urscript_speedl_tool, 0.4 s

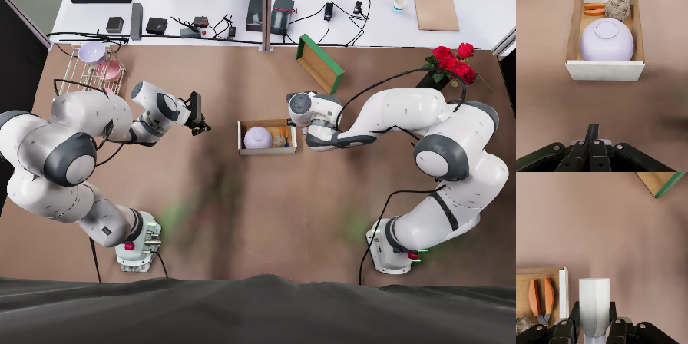R 191 1100 600, 19 94 30, 98 -20 0, 31. L -231 1089 577, 53 85 3, 5 0 -100, 0. Camera 1219, -1 95 32, 100 1 0

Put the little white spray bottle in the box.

speedl(in_tool([0.016, -0.079, -0.002, 0.06, -0.01, -0.14]), a=5) # right
rq_move(254) # right
speedl(in_tool([0.000, 0.000, 0.000, 0.00, 0.00, 0.00]), a=5) # left
rq_move(255) # left
